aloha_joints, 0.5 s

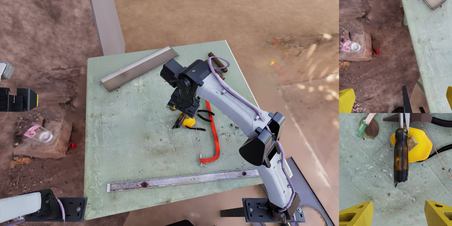R joints 46 134 139 -87 3 75, 338 -65 155, 13 6 -99, -48 -87 -12, 51. L joints 12 77 98 -83 5 11, 278 441 313, 48 1 -88, -1 -100 -1, 94. Camera -26 -18 782, 49 0 -87, 0 -100 0
[0.202, 1.352, 1.717, -1.445, 0.088, 0.190, 1.00, 0.799, 2.342, 2.430, -1.519, 0.052, 1.302, 0.54]

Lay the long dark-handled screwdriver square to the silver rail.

[0.202, 1.352, 1.717, -1.445, 0.088, 0.190, 1.00, 0.796, 2.298, 2.089, -1.230, 0.053, 1.299, 0.54]
